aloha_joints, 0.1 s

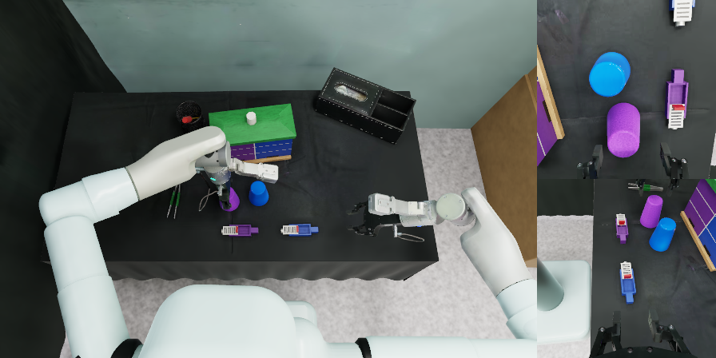R joints 21 93 -40 -106 47 -7 60, 325 -257 187, 10 75 -65, 99 -8 7, 33. L joints -89 25 101 -85 -25 56 -61, 429 78 119, 0 -5 -100, -100 -1 0, 70. Camera 46 -43 1177, 37 0 -93, 0 -100 -1
[-1.560, 0.444, 1.770, -1.489, -0.436, 0.983, -1.067, 0.99, 0.375, 1.616, -0.692, -1.845, 0.818, -0.117, 1.044, 0.47]

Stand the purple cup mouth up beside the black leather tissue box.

[-1.587, 0.415, 1.819, -1.447, -0.415, 0.977, -1.099, 1.00, 0.375, 1.618, -0.692, -1.847, 0.824, -0.122, 1.042, 0.48]
